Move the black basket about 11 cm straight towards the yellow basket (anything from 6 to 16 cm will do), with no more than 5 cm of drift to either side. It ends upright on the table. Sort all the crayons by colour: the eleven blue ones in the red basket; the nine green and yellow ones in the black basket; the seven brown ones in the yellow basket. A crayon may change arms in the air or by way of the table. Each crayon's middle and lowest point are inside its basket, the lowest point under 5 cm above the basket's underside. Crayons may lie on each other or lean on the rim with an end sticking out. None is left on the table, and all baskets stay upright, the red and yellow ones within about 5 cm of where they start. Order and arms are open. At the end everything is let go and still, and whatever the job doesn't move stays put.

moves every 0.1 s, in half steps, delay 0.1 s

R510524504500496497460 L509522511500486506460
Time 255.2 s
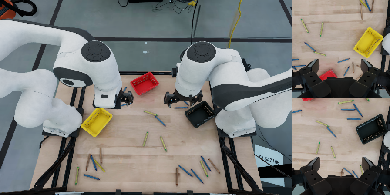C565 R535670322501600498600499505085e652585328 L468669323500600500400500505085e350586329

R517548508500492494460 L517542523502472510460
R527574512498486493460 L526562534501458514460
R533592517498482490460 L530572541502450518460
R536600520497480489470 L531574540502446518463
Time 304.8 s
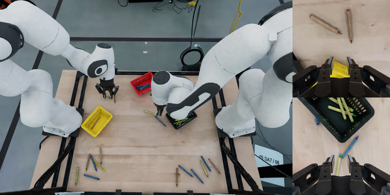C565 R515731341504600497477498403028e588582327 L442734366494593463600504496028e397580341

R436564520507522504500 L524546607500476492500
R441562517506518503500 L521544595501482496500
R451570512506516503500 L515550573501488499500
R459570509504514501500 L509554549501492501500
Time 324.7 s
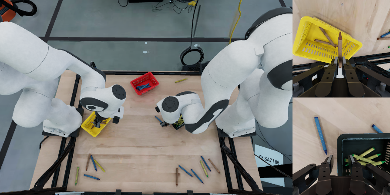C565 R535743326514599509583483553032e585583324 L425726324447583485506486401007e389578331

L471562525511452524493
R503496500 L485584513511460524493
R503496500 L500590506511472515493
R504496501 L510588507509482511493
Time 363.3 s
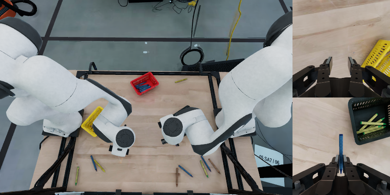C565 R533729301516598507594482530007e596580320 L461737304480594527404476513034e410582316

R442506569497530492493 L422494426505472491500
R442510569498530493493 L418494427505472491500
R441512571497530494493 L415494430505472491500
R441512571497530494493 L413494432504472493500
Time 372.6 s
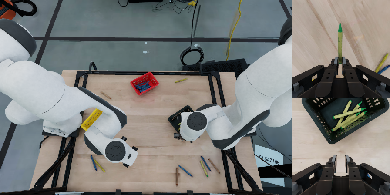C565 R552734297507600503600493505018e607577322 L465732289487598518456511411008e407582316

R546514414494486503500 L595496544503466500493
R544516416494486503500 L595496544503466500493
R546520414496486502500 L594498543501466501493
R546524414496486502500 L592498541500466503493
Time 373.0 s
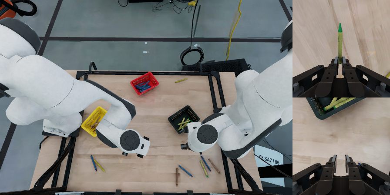C565 R561735284506600503599493516018e608578318 L480729297489598516472512405008e411583316

R546526414496488502500 L592498538500464503493
R543526412497488500500 L594500540499464504493
R541526408496488499500 L594500540499464504493
R540526403496490499500 L592502538499464504493
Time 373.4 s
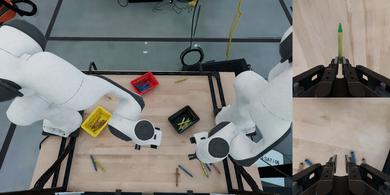C565 R568737275506600504597493523018e606578314 L492727302489599513486512402008e416584317

R540526403496490499500 L594502540499464504493
R540528403494490497500 L595504538497464506493
R540528406496490499500 L595504538497466506493
R532532421496492499500 L597508540497466506493
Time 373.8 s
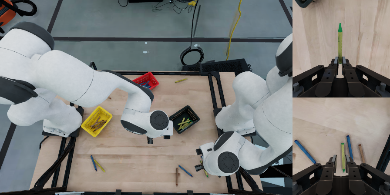C565 R575740264506600504596493529018e604580308 L505725308489599511502511401008e421587316

R524538435496494499500 L598512538497466506493
R516540447496496499500 L596516537497468506493
R508540461 L596520537496468507493
R500538470 L598522538496468507493
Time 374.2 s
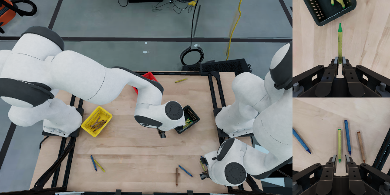C565 R579743257506600504594493532018e600582303 L518723314489599508517510402008e429591316

R498534476 L598524538496468507493
R495526479 L599524540495468506493
R493518480 L601524538495470506493
R492514482 L599524537495470506493
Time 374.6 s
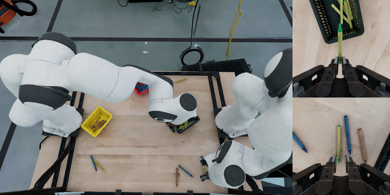C565 R580746257507600505594492532018e597584299 L532723321489599506533509406008e438598317

R491510481 L595538535493470507493
R492508482 L594554534493470507493
R492508482 L578562528493474507493
R494508486 L552586518495478509493
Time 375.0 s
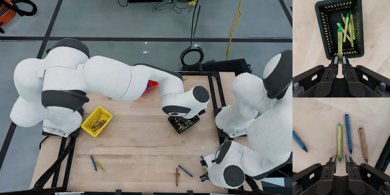C565 R579746255506600503595493532018e596585299 L543725325489599503544508411008e445605317

R495508490 L527604506495480509493
R498506496 L513602498493484507493
L507594495495490506493
L508584497494494503493
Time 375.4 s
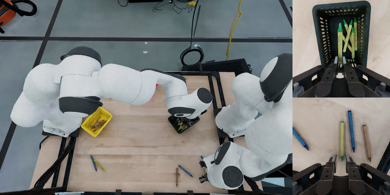C565 R579748254507600503595493532018e595585297 L545738327486599503550509414008e451613317

L511560497494496500514
R500496500 L511542497494496500511
R499496501 L513512495494496500510
R499496501 L513486495493496502500
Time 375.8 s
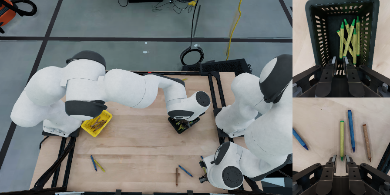C565 R579748254507600503595493532018e595586297 L545741327486599503551509414019e453615317

R499496501 L513472495493496502500
R499496501 L506466497493496502500
R499496501 L497468497493496505500
R499496501 L492474500495496506500
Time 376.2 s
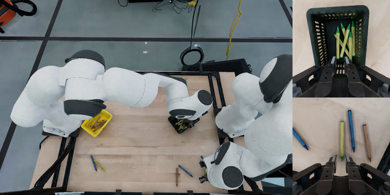C565 R579748254507600503595493532018e595586297 L548736326489599502551507414018e452614317

R499496501 L489480500493498507500
R499496501 L487486502495498509500
R499496501 L487490502496498507500
L490490502496498507500
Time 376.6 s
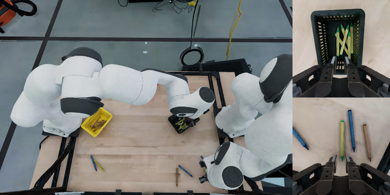C565 R579748254506600502595493532018e595586297 L548732326489599501552507415018e451612317

L490490502496498507500
R502500504 L490496502496498507500
R502500504 L490500502496498507500
R503500506 L489506503496498507500
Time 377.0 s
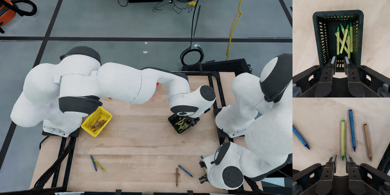C565 R578747254506600502595493532018e595585297 L549729326489599501552507415018e450611317

R503500506 L489508503496498507500
R503500506 L489510503496498507500
R502500504 L489510503496498507500
L493508502497500506500
